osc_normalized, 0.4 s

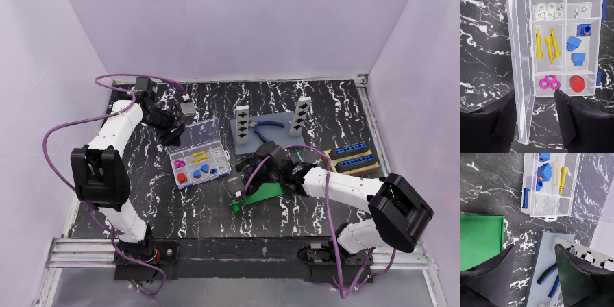R 249 -9 105, 30 72 -63, 65 33 68, 53. L 354 216 147, 18 -57 -80, -96 -29 0, 44. Camera -186 13 939, 51 2 -86, 1 -100 -2

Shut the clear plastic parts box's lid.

[0.000, 0.000, 0.000, 0.000, 0.000, 0.000, -0.23, -0.236, -0.084, -0.064, 0.174, -0.245, 0.013, 0.16]
